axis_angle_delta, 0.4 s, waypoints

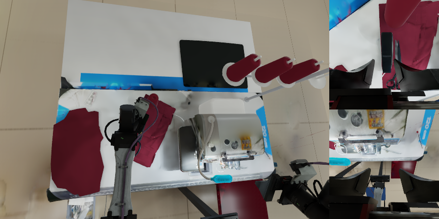R 273 -302 312, 47 -3 -88, -3 -100 1, 87. L 550 192 63, 51 -26 -82, -46 -89 -1, 59. Camera 447 202 852, 19 -20 -96, -4 -98 20

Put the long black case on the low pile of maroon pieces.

right position: 0.0 0.0 0.0
left position: -0.1 -0.3 -3.6; rotation: 0.27 0.89 0.37 2.7; gripper: 5.9
